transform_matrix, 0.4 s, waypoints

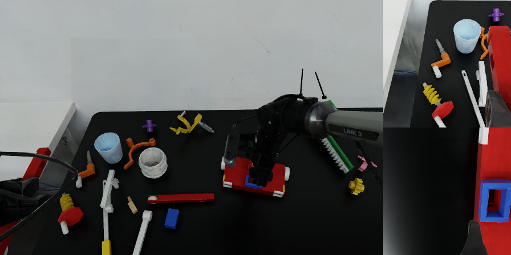R 355 -124 102, 8 -2 -100, 97 -23 8, 49. L 211 303 308, 77 2 -63, 1 -100 -2, 18. Camera 20 25 635, 68 3 -73, -1 -100 -4
right matrix: 0.232 0.969 0.084 0.355 0.973 -0.232 -0.016 -0.124 0.004 0.085 -0.996 0.102; gripper: 0.049
left matrix: 0.634 0.009 0.773 0.211 -0.012 -1.000 0.021 0.303 0.773 -0.022 -0.633 0.308; gripper: 0.018

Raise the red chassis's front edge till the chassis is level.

right matrix: 0.232 0.969 0.083 0.355 0.973 -0.232 -0.016 -0.124 0.004 0.085 -0.996 0.102; gripper: 0.050
left matrix: 0.617 0.097 0.781 0.205 0.047 -0.995 0.087 0.318 0.786 -0.017 -0.619 0.294; gripper: 0.000
